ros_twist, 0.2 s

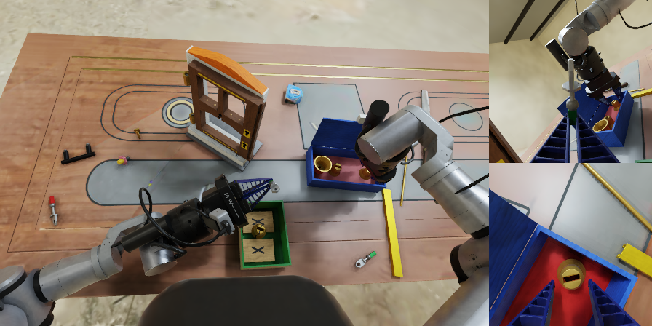R 441 -452 41, 17 -40 -90, -92 -39 0, 40. L 349 -120 187, 34 -90 28, -71 -44 -54, 9. Camera 141 -7 723, 43 -10 -90, -5 -99 9

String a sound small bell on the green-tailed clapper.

right_twist: {linear: {x: 0.006, y: -0.012, z: -0.023}, angular: {x: 0.00, y: 0.00, z: 0.00}}
right_gripper: {position: 0.041}
left_twist: {linear: {x: 0.000, y: 0.000, z: 0.000}, angular: {x: 0.00, y: 0.00, z: 0.00}}
left_gripper: {position: 0.000}
